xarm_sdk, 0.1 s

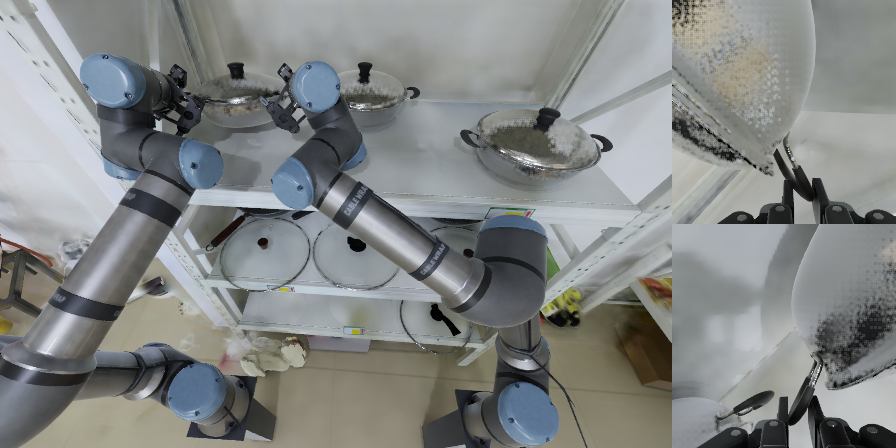R 615 184 934, 88 27 -38, 8 72 69, 17. L 564 489 934, 86 25 -45, -50 57 -65, 17. Camera -121 45 1239, 66 4 -75, 6 -100 0
right.set_servo_cartesian([614.7, 184.3, 934.4, 119.0, 37.8, 125.5])
right.set_gripper_position(166)
left.set_servo_cartesian([564.2, 488.7, 933.9, -124.7, 38.2, -97.0])
left.set_gripper_position(162)

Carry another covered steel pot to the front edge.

right.set_servo_cartesian([544.0, 162.7, 939.5, 119.0, 37.7, 125.9])
right.set_gripper_position(0)
left.set_servo_cartesian([492.8, 466.0, 939.1, -124.6, 38.1, -97.1])
left.set_gripper_position(0)
